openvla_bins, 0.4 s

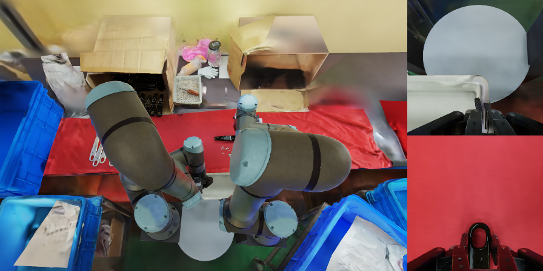R 176 11 1110, 3 44 90, 2 90 -44, 32. L -15 264 1061, 8 74 66, -100 5 6, 5. Camera 1002, 0 -48 -88

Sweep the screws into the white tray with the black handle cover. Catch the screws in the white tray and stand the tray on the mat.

128 129 130 128 128 128 1 128 128 128 128 128 128 0
